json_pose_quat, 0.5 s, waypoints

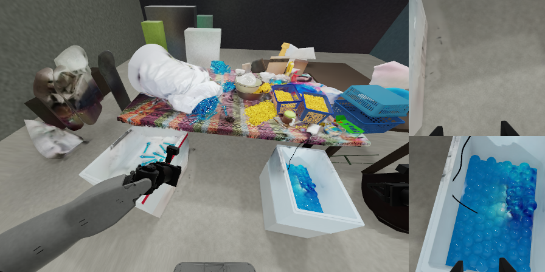R 391 -597 194, 71 0 -71, 0 -100 0, 22. L 461 183 187, 58 -21 -79, -34 -94 0, 36. Base. Camera 161 59 715, 69 0 -72, 0 -100 0
{"right": {"position": [0.391, -0.597, 0.194], "rotation": [0.001, -0.924, -0.002, -0.383], "gripper": 0.022}, "left": {"position": [0.461, 0.183, 0.187], "rotation": [0.058, 0.932, -0.162, 0.320], "gripper": 0.036}, "base": [0.000, 0.000, 0.000]}

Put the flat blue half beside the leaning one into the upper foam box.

{"left": {"position": [0.461, 0.182, 0.188], "rotation": [0.058, 0.931, -0.163, 0.320], "gripper": 0.035}, "base": [0.014, -0.001, 0.000]}
